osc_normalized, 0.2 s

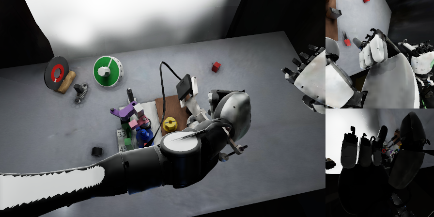R 421 -340 219, 19 19 -96, -82 -51 -26, 34, tips 43 103 69, 46 44 74, 27 74 4, 40 74 -9, 51 73 -27. L 413 -115 161, 7 9 -99, 30 -95 -6, 31, tips 35 -102 70, 35 -44 71, 12 -75 5, 24 -77 -10, 38 -77 -26. Camera 224 18 640, 42 -7 -90, -16 -99 0

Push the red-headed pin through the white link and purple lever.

[0.000, 0.000, 0.000, 0.000, 0.000, 0.000, 0.17, 0.000, 0.000, 0.000, 0.000, 0.000, 0.000, 0.000, 0.000, 0.000, 0.000, 0.000, 0.000, 0.000, 0.000, 0.000, -0.044, -0.114, -0.068, 0.101, -0.206, -0.043, 0.37, 0.000, 0.000, 0.000, 0.000, 0.000, 0.000, 0.000, 0.000, 0.000, 0.000, 0.000, 0.000, 0.000, 0.000, 0.000]
